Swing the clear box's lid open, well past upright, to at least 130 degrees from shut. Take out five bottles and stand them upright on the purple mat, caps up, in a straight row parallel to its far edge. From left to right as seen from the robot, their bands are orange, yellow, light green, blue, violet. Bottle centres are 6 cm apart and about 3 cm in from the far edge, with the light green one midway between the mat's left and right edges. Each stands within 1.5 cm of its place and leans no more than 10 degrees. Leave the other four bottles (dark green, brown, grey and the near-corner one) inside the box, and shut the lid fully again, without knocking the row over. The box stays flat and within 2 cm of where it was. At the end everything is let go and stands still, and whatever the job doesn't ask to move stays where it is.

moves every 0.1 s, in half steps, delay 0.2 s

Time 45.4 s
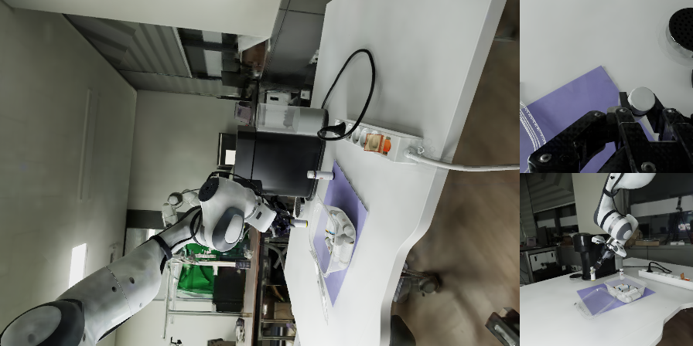C507 R285557336435576505507499600023e360442241

R496512500
R492504499
R490502499
R490504497
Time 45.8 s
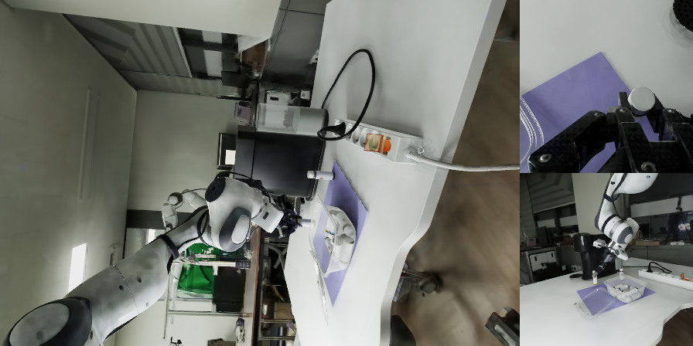C507 R286560337436576505508500600023e360444242

R490504497
R492506497
R492506495
R494504496
R498502498
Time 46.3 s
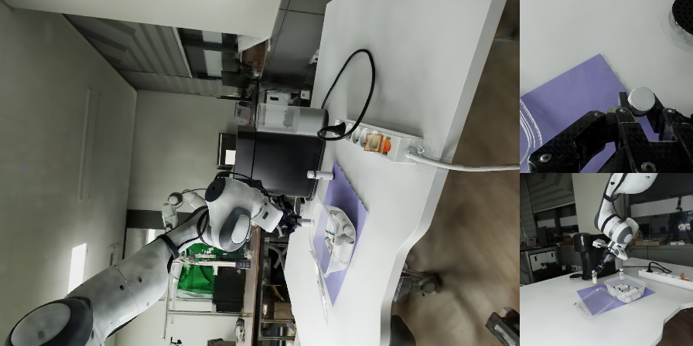C507 R285560337435576505507499600023e359445242

hold
hold
hold
hold
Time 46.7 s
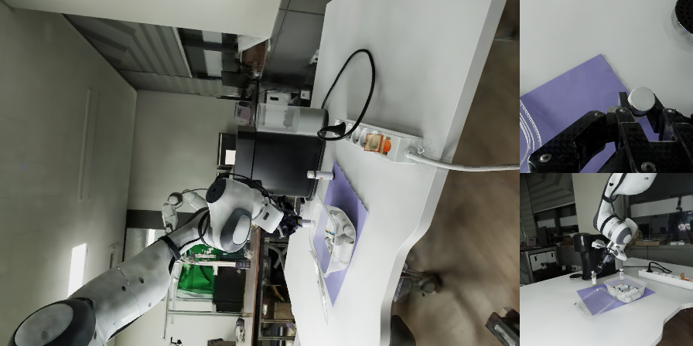C507 R285561337436577505507499600023e359445242

R500498496
R498498496
hold
hold
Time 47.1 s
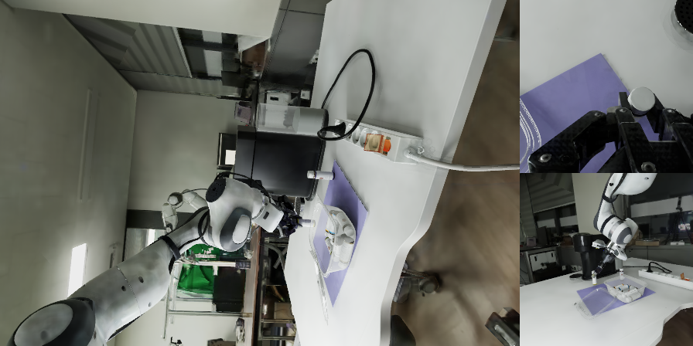C507 R285561337436577505506499600023e359445242

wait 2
R500504498
R500512498
R500518498
R498524498
R498522500
R496518502
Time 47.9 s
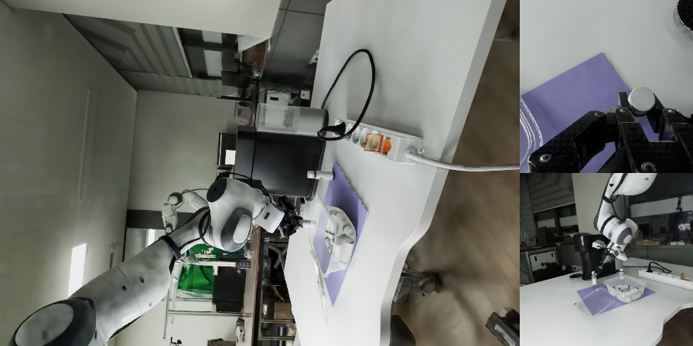C507 R285562336436577504506500600023e358446242

R494512504
R494508504
R494504504502502502529
R494502504502502502529
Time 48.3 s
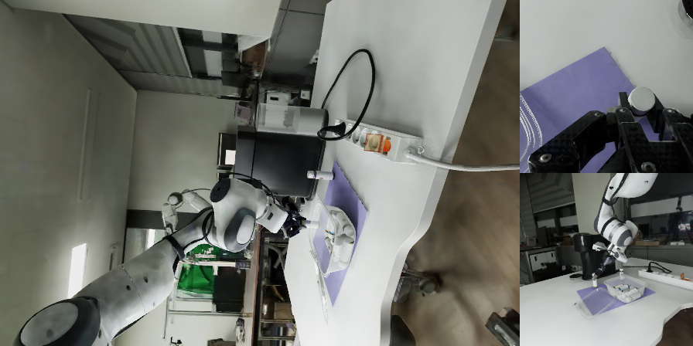C507 R286564336436577504506500600023e358447242

R494502504502502502529
R496504504502502502520
R496504502502500502511
R498506504
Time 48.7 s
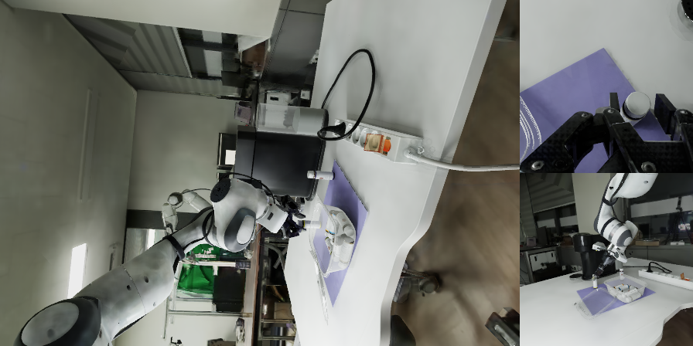C507 R285564336436577504506501600050e358447242

R500504504
R502502506
R504500506
R504500504
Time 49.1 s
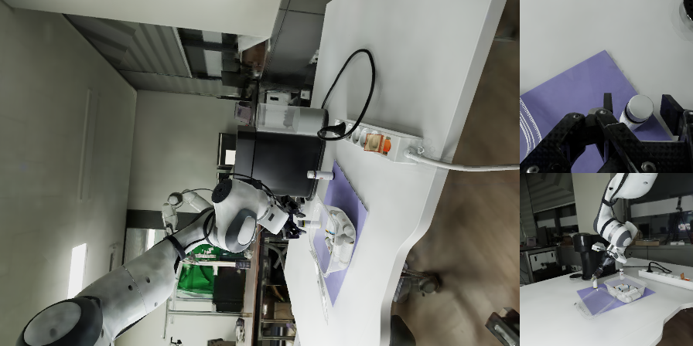C507 R284565336436576504506501600052e358447242

hold
hold
hold
R510482497
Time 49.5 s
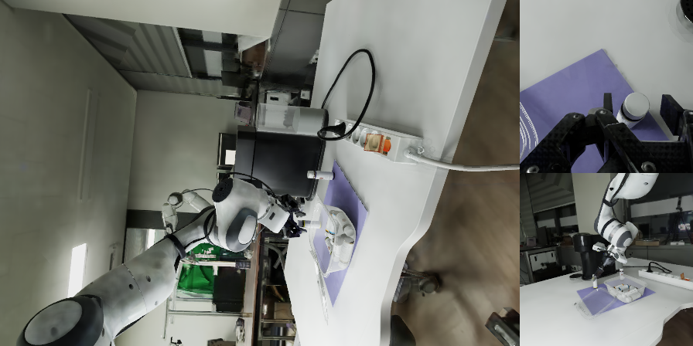C507 R285565336435576504506500600052e359447243

R522466494
R535434490
R545404483
R552406473509496487483
R555418464520490475483
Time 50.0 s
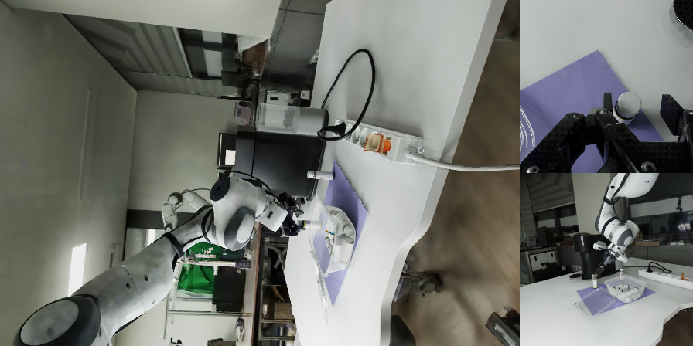C507 R286560338435575506507498600052e360444242

R574444445533482458486
R589464430544478447500
R620486412550474435500
R643496399555470430500
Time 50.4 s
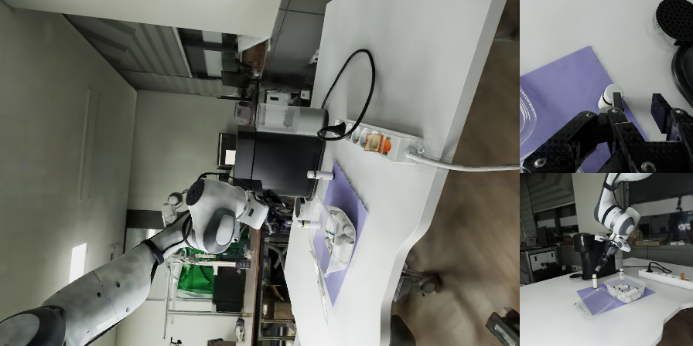C507 R294550338445582516500481598034e360434235

R659510395553468425500
R666518393549466423500
R645524408543466423500
R621526424539468426500
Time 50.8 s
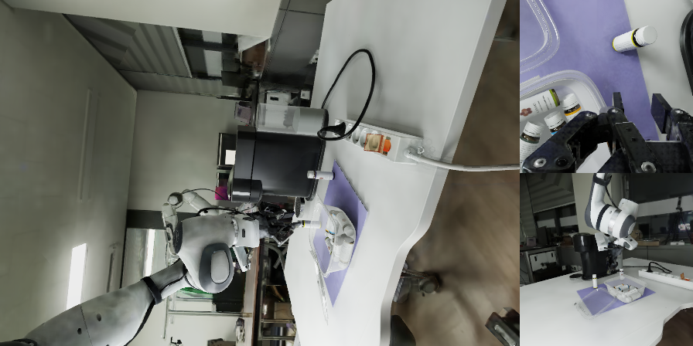C507 R309553329470589534479459589034e356427225

R579528451532474438500
R550532475525480450500
R528544496518488467500
R517554513511496483500
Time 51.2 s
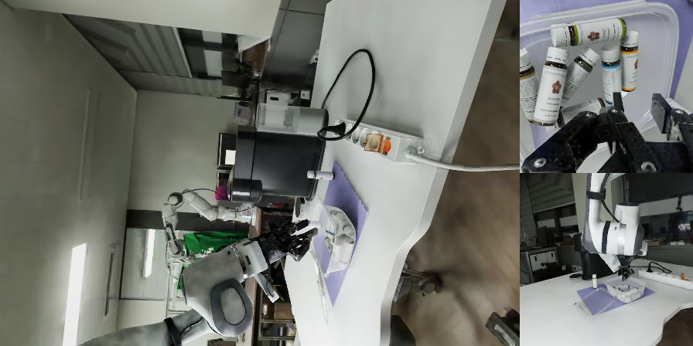C507 R325560317497587550448456573034e346429214

R513538519507500492500
R508516525
R501496522
R495488516
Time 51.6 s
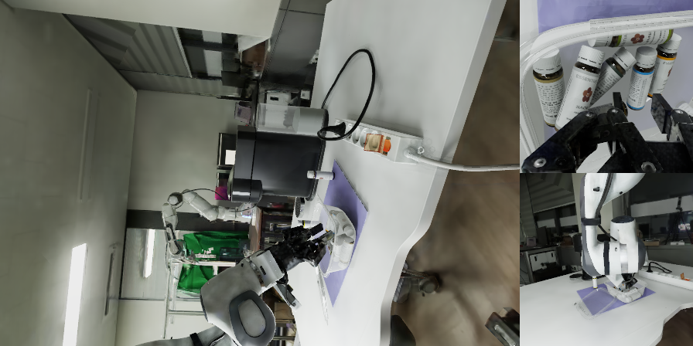C507 R328568317503584554442458570034e340436212

R493486512
R498488506
R502492502
R502492498
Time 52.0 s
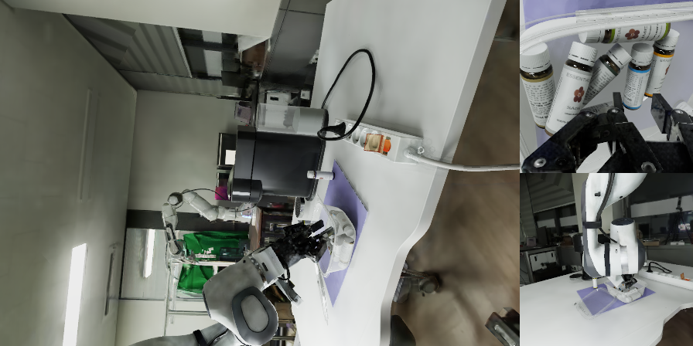C507 R327568319503584554443457570034e339437213

R502494496
R500494494
R503496492
R503500492
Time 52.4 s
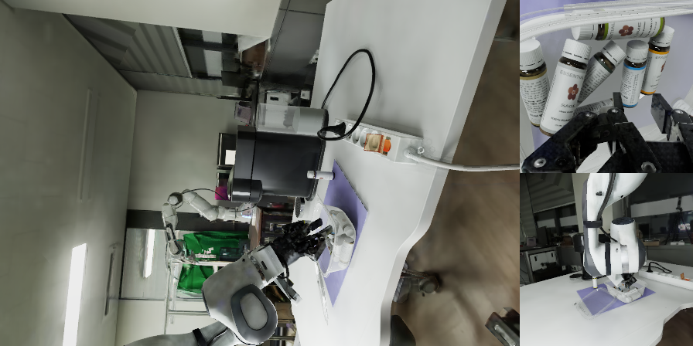C507 R327567320502584555443456570034e340437213

R505502492
R502502494
R500502496
hold
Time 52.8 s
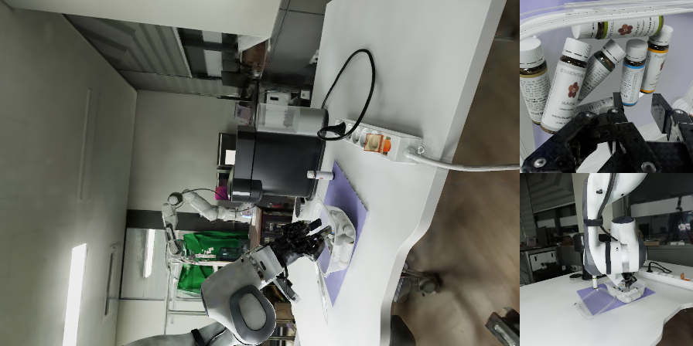C507 R328566319502584554444456570034e340436213

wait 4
R496508506
R491516511
R489526517
R486534523
R486544527
R488550531
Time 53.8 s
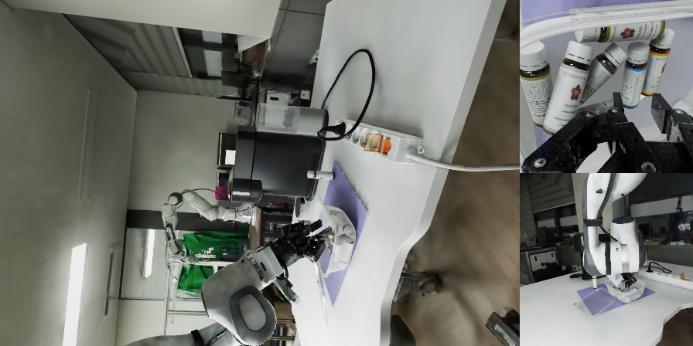C507 R327567319502584554443456570034e340437214

R492546528
R495540522
R497532518502502498492
R499528516502502500492
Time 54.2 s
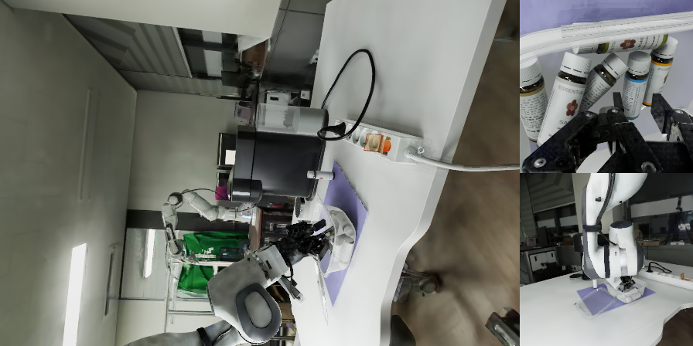C507 R326571320502584554443457570034e339439215

R499524514502502500494
R501522514
R501520516
R501520516
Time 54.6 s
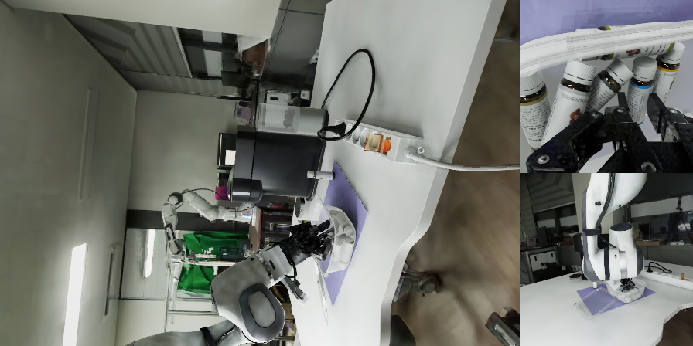C507 R325572320502585553443457570026e339440216

R501520516
R501520514
R503518514502500498474
R503518514502500498474
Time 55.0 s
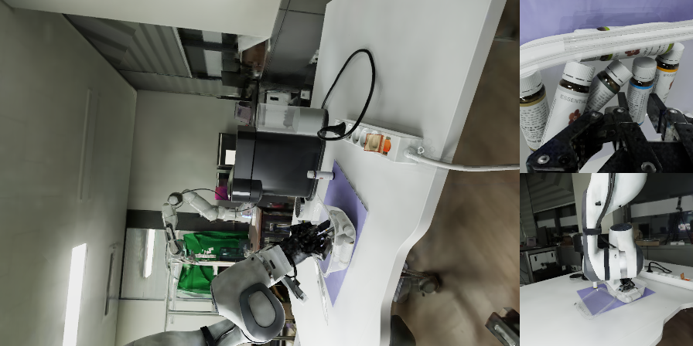C507 R325573320502585553444457570026e339441216

R505518508502500498477
R508520505500500498481
R508518505500500498481
R508518505500500496481
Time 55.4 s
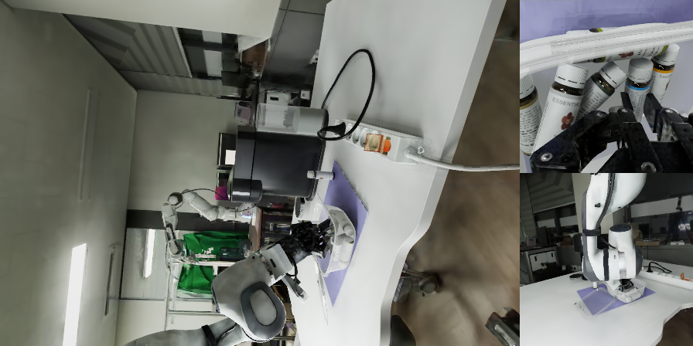C507 R325572321501584554444456570020e339441217

R508518505
R508518505
R508518505
R508518505
R510504501
R512490497
R515464493
R517438489
R517416485491510507490
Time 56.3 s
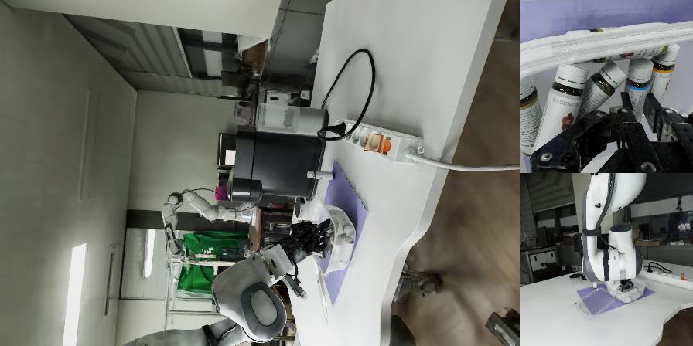C507 R325572322502584555444455570020e339441216

R513400479485522519490
R525390484475538538490
R539384489470550552490
R564392500471558568490
